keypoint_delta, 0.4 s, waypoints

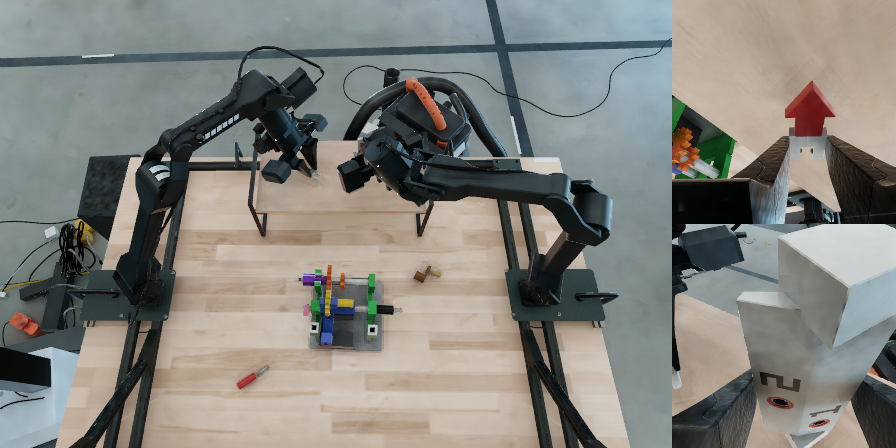R 51 790 549, -39 51 77, 89 -1 46, 48. L -76 845 538, 41 88 -25, 51 1 86, 19. Camera 1042, -2 90 43, 100 2 0

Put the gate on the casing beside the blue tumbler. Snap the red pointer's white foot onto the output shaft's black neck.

R495491474522525495480488499 L479497427521486515524503545
